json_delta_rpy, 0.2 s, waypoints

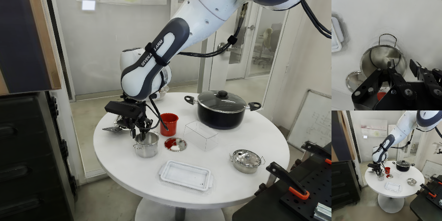R 645 268 62, -3 -1 -100, 88 48 -3, 39. Camera 38 552 519, 74 -50 -45, -56 -83 2

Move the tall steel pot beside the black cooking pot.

{"arm": {"position": {"x": 4.9, "y": 1.0, "z": -8.8}, "rotation": {"roll": 0.3, "pitch": -1.3, "yaw": 0.4}}}
